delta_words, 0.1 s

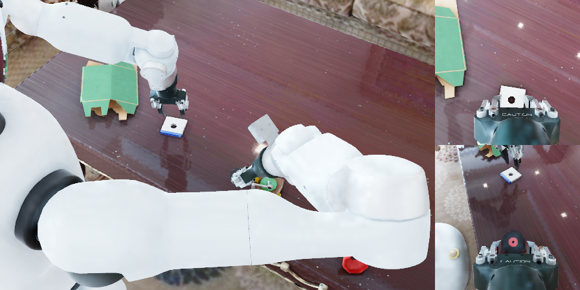R 55 983 698, -32 85 42, 79 -1 62, 51. L -123 1019 927, 5 97 24, 100 -2 -9, 47. Camera 1064, 0 78 63, 100 0 0

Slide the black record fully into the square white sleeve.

R left 31 down 8 away 18 cw 6 close 7 L right 3 up 3 away 12 tipnear 4 ccw 4 tipleft 1 close 13
